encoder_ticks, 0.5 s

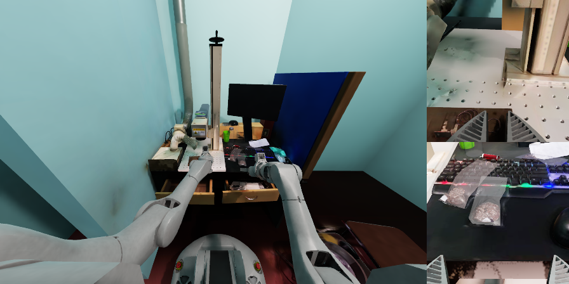R joints -65 1 0 -115 1 -72 -1, 505 -223 40, 75 1 -66, -1 -100 -2, 119. L joints 42 -7 16 -63 -14 29 26, 660 93 34, 86 7 -50, 8 -100 0, 21. Base. Camera -116 26 608, 87 1 -49, 1 -100 0
1310,2061,2052,736,2056,1234,2041,119,2529,1964,2233,1330,1889,2377,2343,21,0,0,2048

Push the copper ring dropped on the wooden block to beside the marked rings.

1310,2061,2052,736,2056,1234,2041,119,2530,1982,2263,1293,1847,2406,2371,21,0,0,2048
